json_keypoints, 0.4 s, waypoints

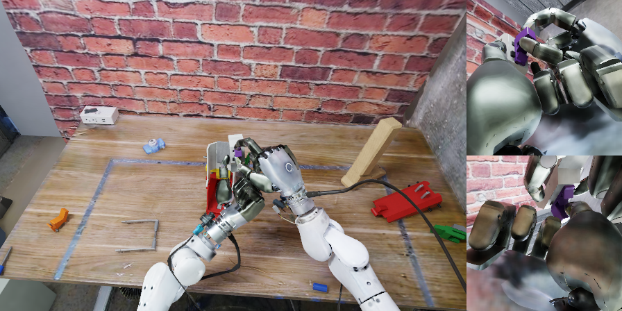R 533 1 347, 45 89 -10, -43 11 -90, 13, tips 3 -150 241, 3 -171 244, 12 -136 156, 36 -137 150, 50 -146 133. L 541 -6 319, 55 14 82, 18 -98 5, 49, tips -46 141 231, -44 202 228, -16 150 130, 6 152 125, 21 163 111. Camera 35 -25 880, 68 4 -74, 7 -100 0
{"right": {"points": [478.9, -105.3, 359.0, 539.6, -0.5, 361.8, 525.7, 3.2, 332.4], "thumb": [3.4, -149.7, 241.5], "index": [2.8, -170.6, 243.6], "middle": [12.1, -136.3, 155.8], "ring": [36.1, -137.3, 149.8], "little": [49.9, -145.9, 132.7]}, "left": {"points": [474.7, -23.1, 220.6, 547.2, -40.2, 320.9, 534.7, 27.4, 317.8], "thumb": [-45.6, 141.5, 230.8], "index": [-43.7, 201.8, 227.7], "middle": [-16.0, 150.0, 130.3], "ring": [5.8, 151.7, 124.8], "little": [20.9, 163.2, 111.0]}}

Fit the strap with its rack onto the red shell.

{"right": {"points": [478.8, -105.7, 360.7, 536.6, -0.1, 358.6, 528.1, 2.3, 340.6], "thumb": [3.3, -149.5, 241.6], "middle": [12.1, -136.2, 155.9], "ring": [36.1, -137.3, 149.7]}, "left": {"points": [475.3, -22.4, 217.4, 547.8, -35.7, 317.0, 536.3, 24.7, 314.4], "thumb": [-44.8, 143.4, 230.5], "index": [-43.6, 201.6, 227.7], "middle": [-16.0, 149.9, 130.4], "ring": [5.8, 151.7, 124.7]}}
